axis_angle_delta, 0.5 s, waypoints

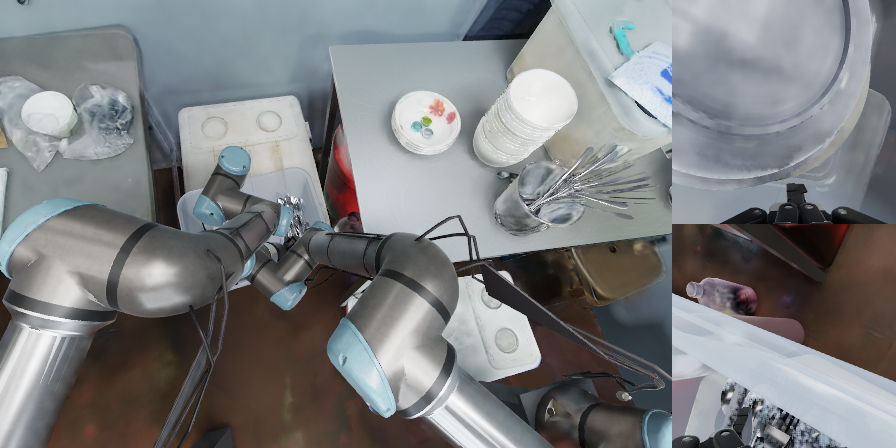R 541 47 -359, 23 -41 -88, -35 81 -47, 75. L 711 232 -350, 0 29 -96, -35 90 27, 0. Camera 259 88 701, 31 -18 -93, -22 -97 11

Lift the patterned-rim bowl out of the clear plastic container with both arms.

right position: 0.0 0.0 0.0; gripper: 7.4
left position: 0.0 -0.1 -0.8; rotation: 0.16 -0.66 0.73 0.1; gripper: 0.0
